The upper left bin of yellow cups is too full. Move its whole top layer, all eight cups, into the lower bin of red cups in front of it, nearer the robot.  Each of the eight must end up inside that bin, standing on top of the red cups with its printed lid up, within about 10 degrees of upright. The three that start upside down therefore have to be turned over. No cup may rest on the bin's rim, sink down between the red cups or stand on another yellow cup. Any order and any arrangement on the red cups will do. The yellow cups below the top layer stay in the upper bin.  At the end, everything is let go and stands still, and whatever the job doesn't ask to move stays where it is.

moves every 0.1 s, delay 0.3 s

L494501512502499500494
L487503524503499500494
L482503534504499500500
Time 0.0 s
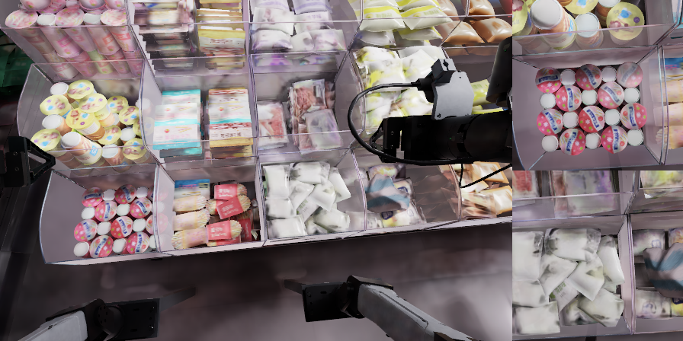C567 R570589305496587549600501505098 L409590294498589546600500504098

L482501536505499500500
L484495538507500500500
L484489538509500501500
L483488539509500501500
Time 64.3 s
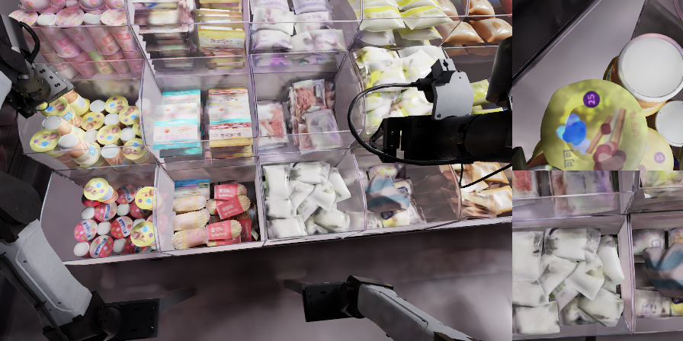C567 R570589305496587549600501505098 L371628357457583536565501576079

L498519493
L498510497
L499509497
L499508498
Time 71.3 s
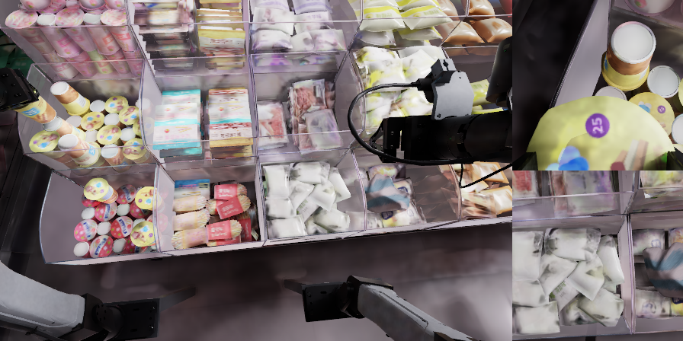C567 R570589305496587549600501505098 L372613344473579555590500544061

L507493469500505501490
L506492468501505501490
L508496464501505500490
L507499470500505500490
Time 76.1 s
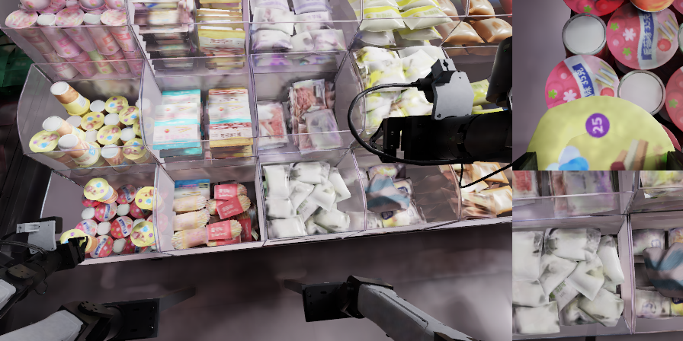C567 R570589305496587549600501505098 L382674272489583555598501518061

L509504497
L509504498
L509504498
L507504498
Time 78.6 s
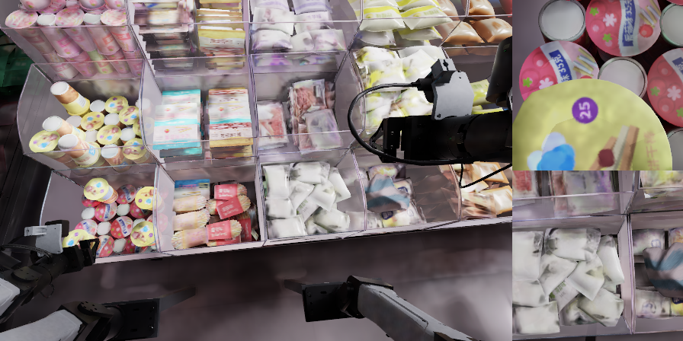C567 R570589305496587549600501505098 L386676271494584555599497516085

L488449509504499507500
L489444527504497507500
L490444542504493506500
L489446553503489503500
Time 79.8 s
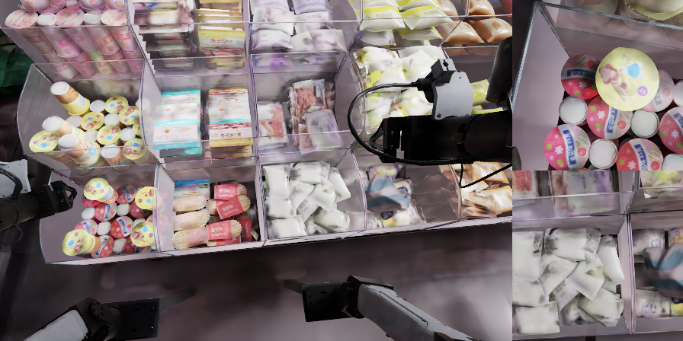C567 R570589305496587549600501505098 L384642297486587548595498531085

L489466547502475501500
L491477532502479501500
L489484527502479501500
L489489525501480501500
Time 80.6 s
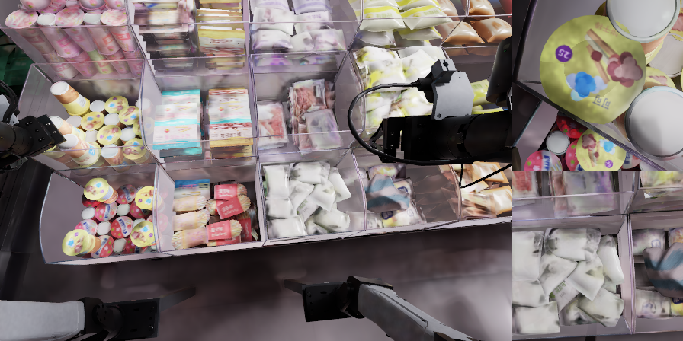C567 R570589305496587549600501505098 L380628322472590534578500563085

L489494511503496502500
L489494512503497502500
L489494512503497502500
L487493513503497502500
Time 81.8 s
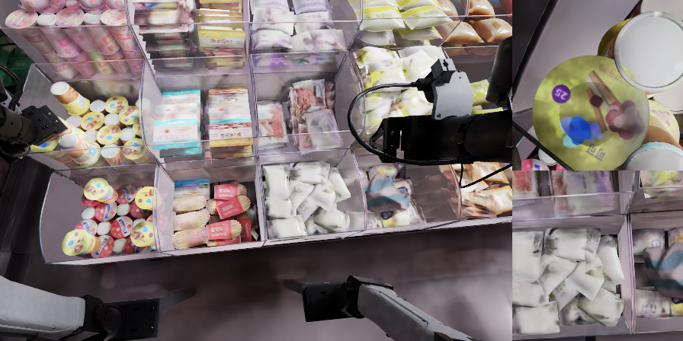C567 R570589305496587549600501505098 L376630327468590530571501570085

L498498502
L499499502
hold
hold
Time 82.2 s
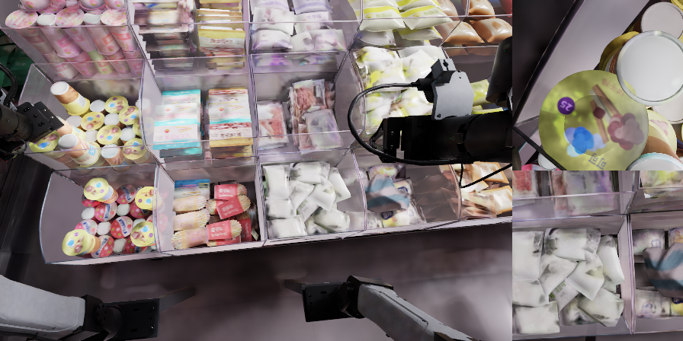C567 R570589305496587549600501505098 L375628328467589531570500572085

hold
hold
L497508500500500500494
L494515499500500500494
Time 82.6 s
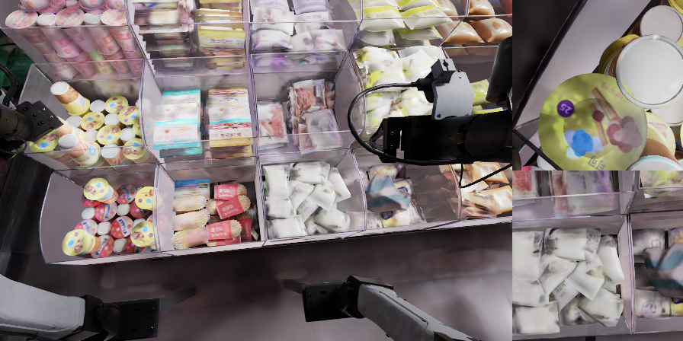C567 R570589305496587549600501505098 L375628329467589532570500572085

L496517497
L500522493495501499500
L501523494495502498500
L501522495495502499500
L502522494495502499500
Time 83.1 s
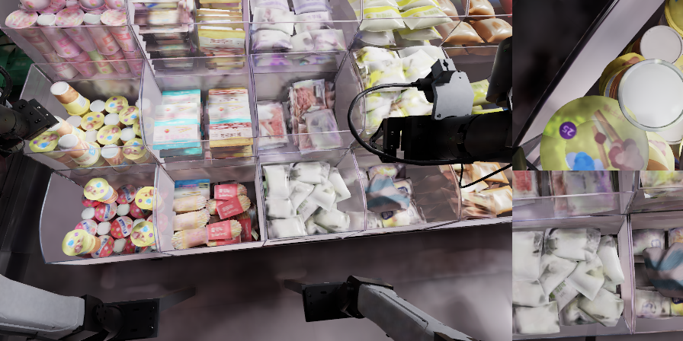C567 R570589305496587549600501505098 L372628331465587535568498573079

L503521494495502499500
L503520493495502498500
L503519493495502499500
L503518494495502499500
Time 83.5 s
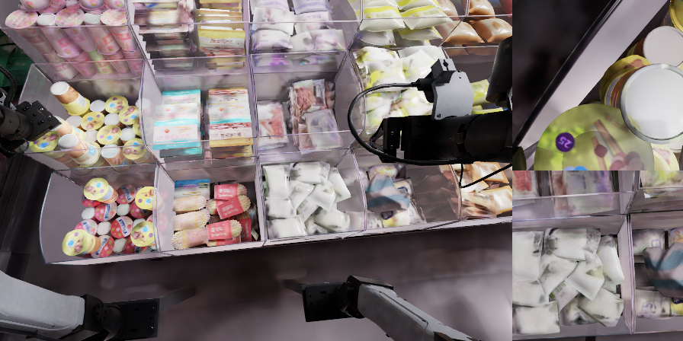C567 R570589305496587549600501505098 L371631332465587535568498573079

L503518493495502499500
L503518493495502499500
L505520495495503499500
L506521496495503499500
L507522497495503499500
L507523498495503498500
L507523498495503498500
L506523498495503498500
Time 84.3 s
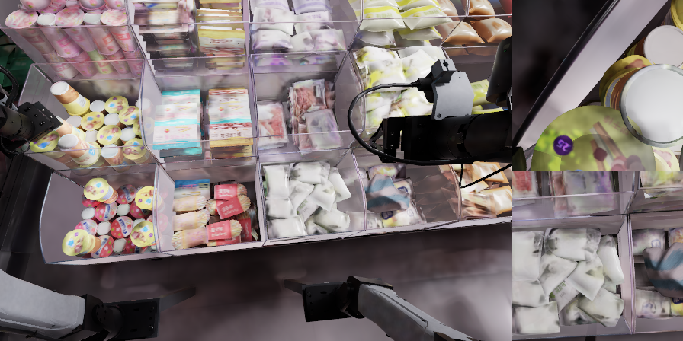C567 R570589305496587549600501505098 L371632332464587535568499573079

L506522497495503498500
L506522497495503498500
L506523498495503498500
L506522498495503498500
L506522498495503498500
L506522498495503498500
L506522498495503498500
L506522497495503498500
L506523498495503498500
L506522498495503498500
L506523498495503498500
L500500500500500500500
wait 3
L503501497499503500500
L505501494498504499500
L506501493497505499500
L507503491497505499500
L508505490497506499500
L509507489497505498500
L508508490497505498500
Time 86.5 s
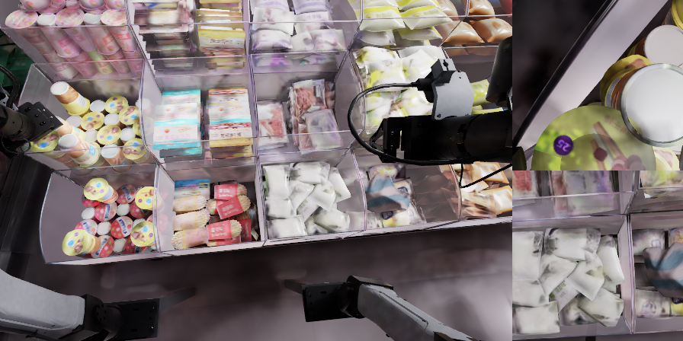C567 R570589305496587549600501505098 L371632332464587534569499573079

L507509492497504498500
L507508492497504498500
L507508492497503498500
L507508492497503498500
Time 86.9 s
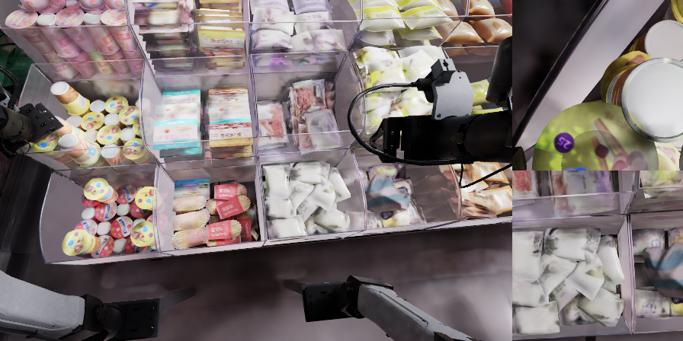C567 R570589305496587549600501505098 L371632331465587534570500571079

L507508492498503498500
L507508492497503498500
L507508492497503498500
L506506494498503498500
L504501496
L502498498
L502498497
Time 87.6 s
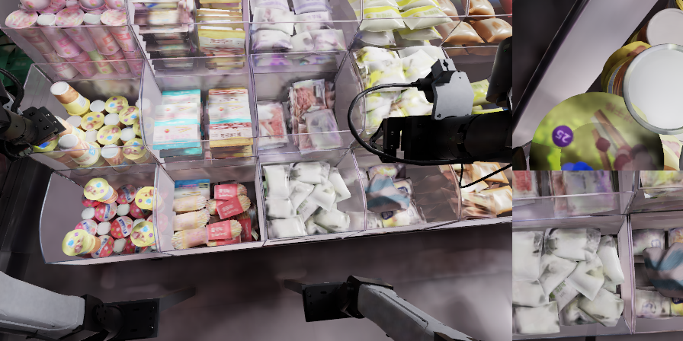C567 R570589305496587549600501505098 L372634330466588533571501570079

L501498498
L501498498
hold
hold
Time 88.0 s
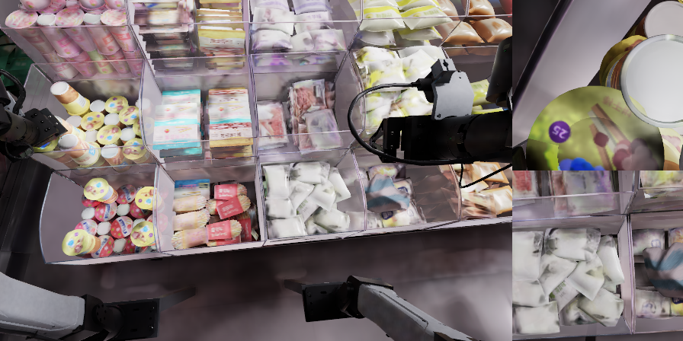C567 R570589305496587549600501505098 L373635330467588534573501569079

L499499497
L499499496
L498501497
L498503498
L498505500
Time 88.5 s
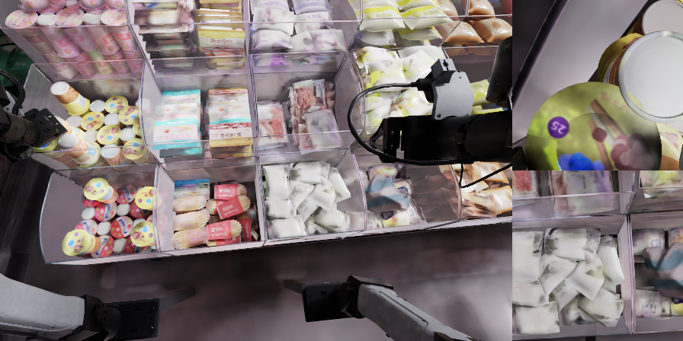C567 R570589305496587549600501505098 L373634329468588534573500569079

L497506501
L497508502
L497509503
L497509503
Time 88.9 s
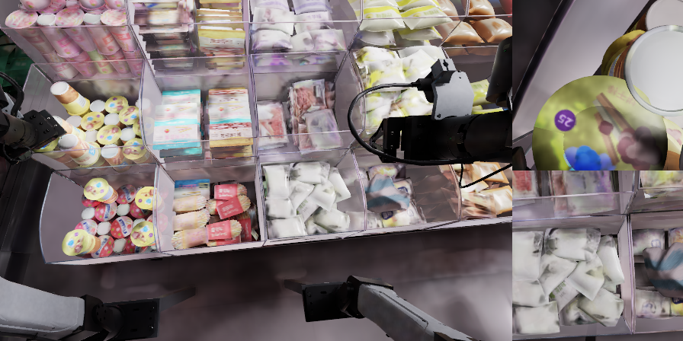C567 R570589305496587549600501505098 L373634328468588534572500569079

L497509502
L498510504
L500511505
L501512506
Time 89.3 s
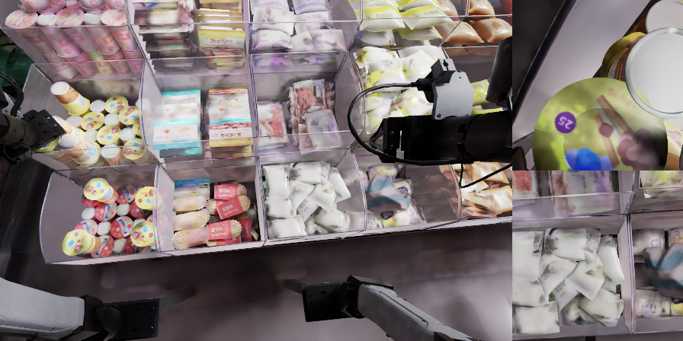C567 R570589305496587549600501505098 L373634329467588534572500569079

L501513507
L501513506
L501513506
L501513505
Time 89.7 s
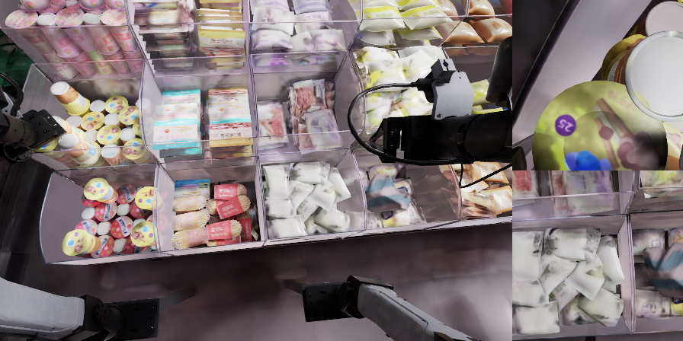C567 R570589305497587549600501505098 L373634329467588535572500569079

L501513505
L501513505
L500513505
L500512503
L501509500497499499500
L501507498497499499500
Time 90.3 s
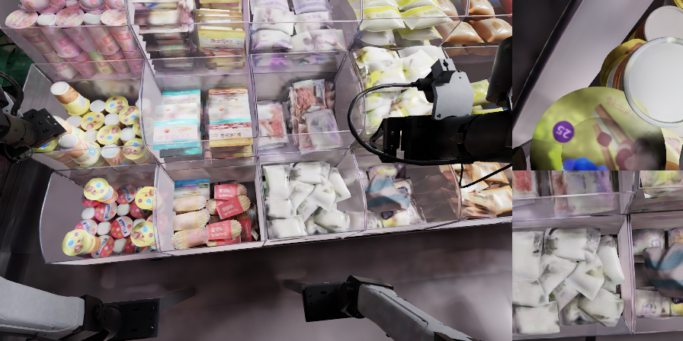C567 R570589305497587549600501505098 L372635330466587536572499569079

L501506498
L501505498
L501505498
L501505497
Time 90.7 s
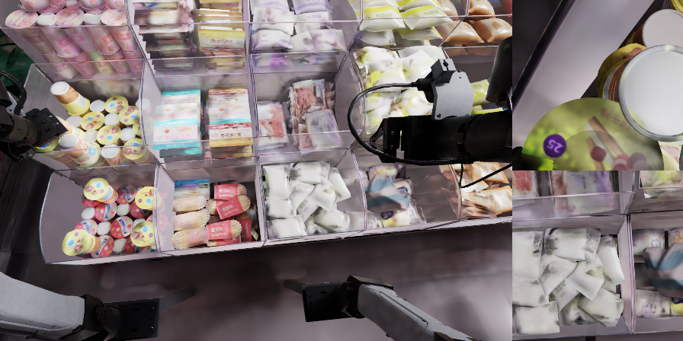C567 R570589305497587549600501505098 L372636331466587536572499569079

L501504497
L501504497
L501504497
L501504497
L501504497
L501504498
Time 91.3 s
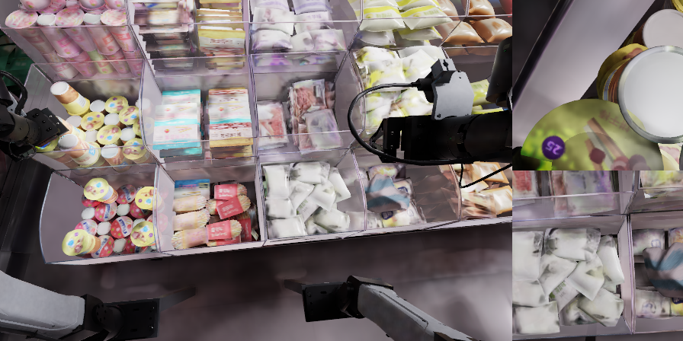C567 R570589305497587549600501505098 L372636331466587535572500569079

L501504497
L501504497
L501504497
L501504497499500499493
L501504497499500499493
L501503498
L502503499
L502503499
L503503499
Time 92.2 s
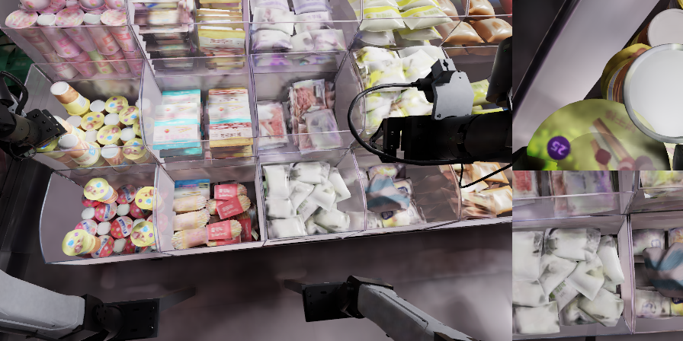C567 R570589305497587549600501505098 L371636331465587534572501570072

L503503498
L503503498
L503504498
L504504497
L504504497
L504504497
L503504497
L503504497
L503504497
L503504497
L503504497
L503504497
L504504497
L504504497
L503504497
L503504497
L503504497
L503504497500500498480
L503504497500500498480
L503503498500501498490
L504503499500501499493
L504503499500501499493
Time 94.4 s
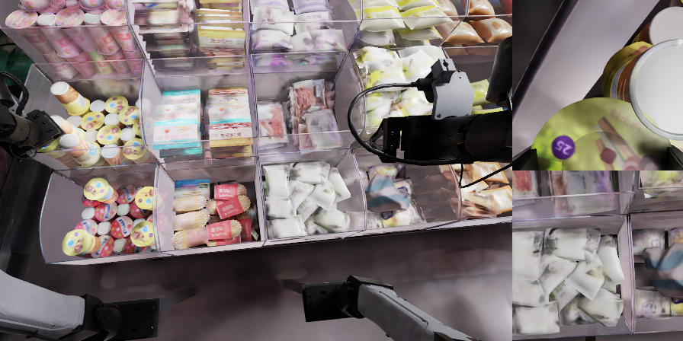C567 R570589305497587549600501505098 L371637331465587534571501570061

L503503499500501499493
L501488501
L498474505500502499490
L497459505501509499490
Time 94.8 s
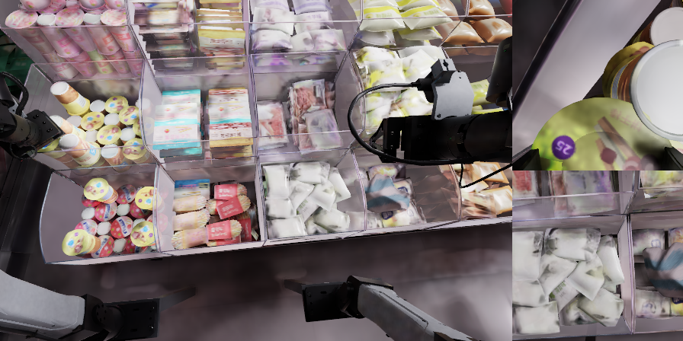C567 R570589305497587549600501505098 L371637331465587534571501571060

L495447506504516501490
L493439508507522503490
L490437508507525506490
L493437506508527507490
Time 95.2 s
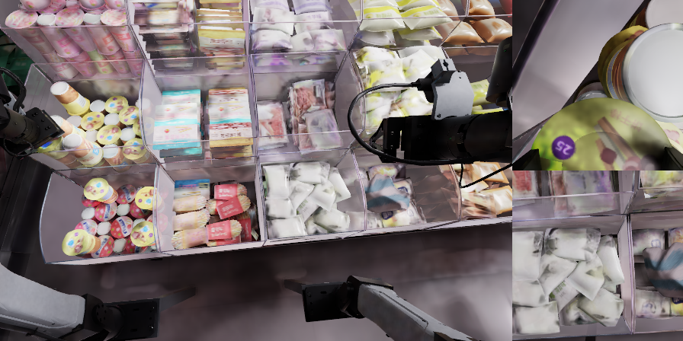C567 R570589305497587549600501505098 L374634330473592530574500567060

L498438505509529508490
L497449505509522508490
L495457506509515509490
L494461505509509509490
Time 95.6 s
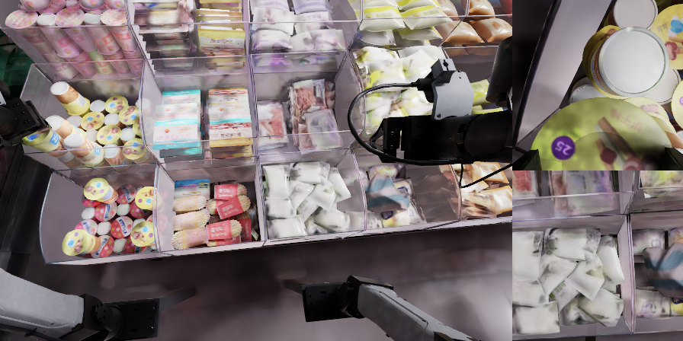C567 R570589305497587549600501505098 L374625330483592534585497552060

L493462505509506509490
L492462505509505508490
L492462505509504508490
L492466503508503507490
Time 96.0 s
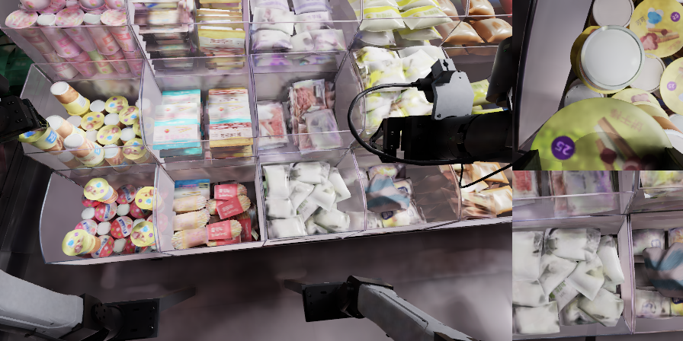C567 R570589305497587549600501505098 L375622330487592536591496541060

L495473503507502506490
L498481502505501504490
L499490502503500502490
L499497503
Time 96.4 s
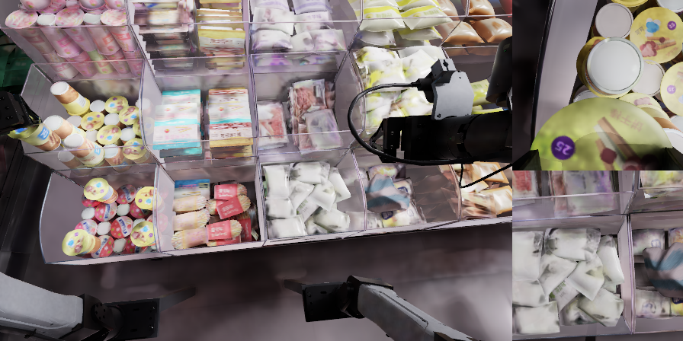C567 R570589305497587549600501505098 L374617330485591540592498538060

L499501503
L499501502
L500502502
L500502501
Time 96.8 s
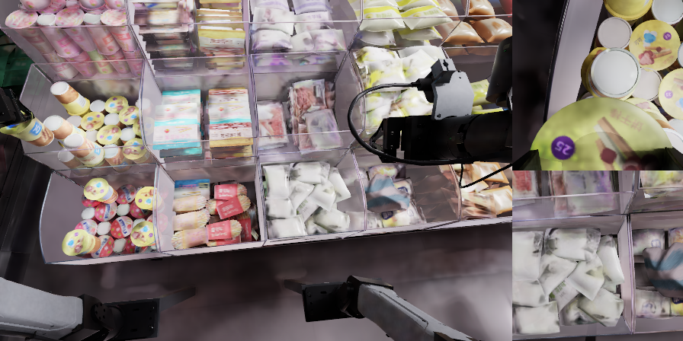C567 R570589305497587549600501505098 L374613330483589543593499537060

L500502501
L500502501
L500502501
L500502501
L500502501
L500503501
L500503500
L501503500
L501503500
L502499485499493499490
L502495470499486499490
L503496471499487499490
L503493464500484500490
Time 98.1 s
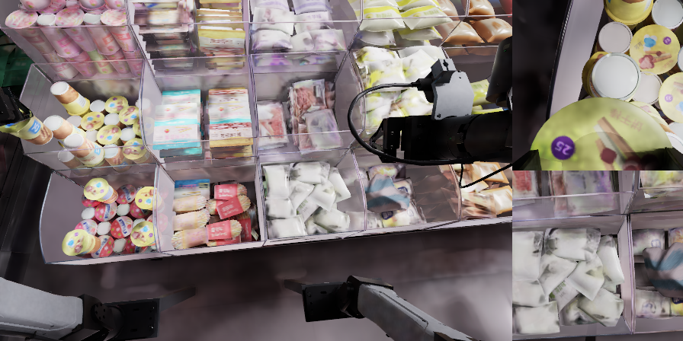C567 R570589305497587549600501505098 L373612331483588544593500538060

L504497457499481499490
L504508452498478498490
L503514452498477499490
L502525456498478499490
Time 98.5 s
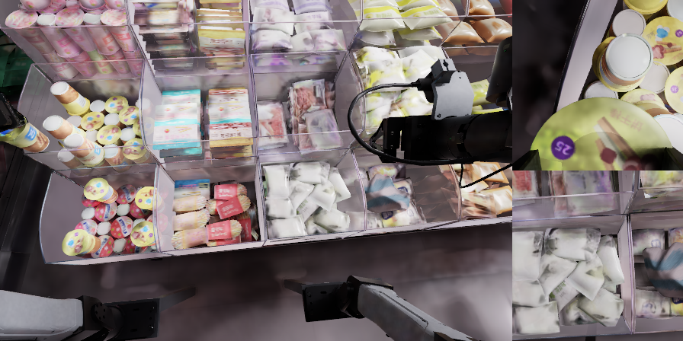C567 R570589305497587549600501505098 L375611321477589540586499551060

L501533460498480499490
L502539465498482499490
L503542469498484499490
L503530477498489499490
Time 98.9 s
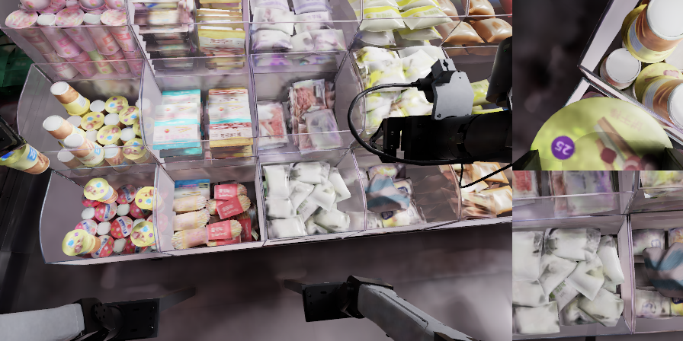C567 R570589305497587549600501505098 L376615311471589535575499566060

L503530478497490499490
L503533479498489500490
L504528480498492500490
L504531478497491499490
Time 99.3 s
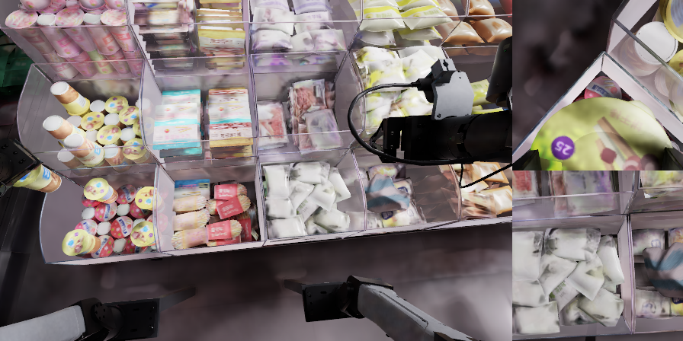C567 R570589305497587549600501505098 L376627304467590530566498576060

L503534478498490500490
L505542475498489499490
L505546473497488499490
L505531478497491499490
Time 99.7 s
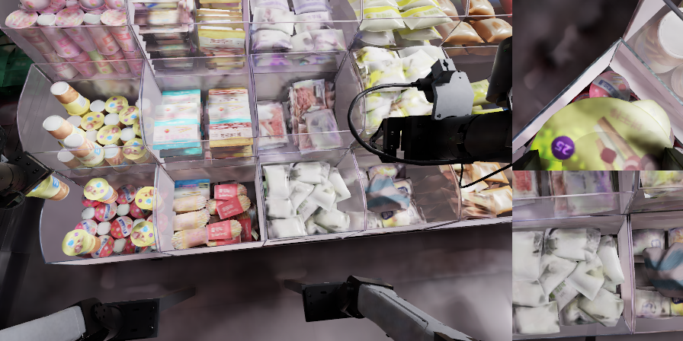C567 R570589305497587549600501505098 L376636301465589528559498581060

L503532478497491499490
L501537479497491500490
L503534478495493499490
L504539477494494498490
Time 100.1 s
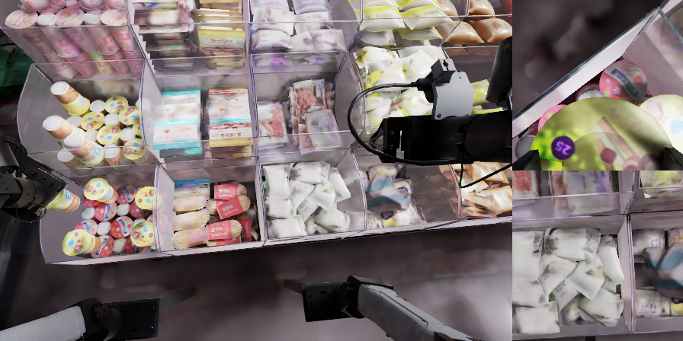C567 R570589305497587549600501505098 L377647296463590525551497586060

L501541480495495499490
L502539479494496498490
L502538477493497498490
L501533481495497499490
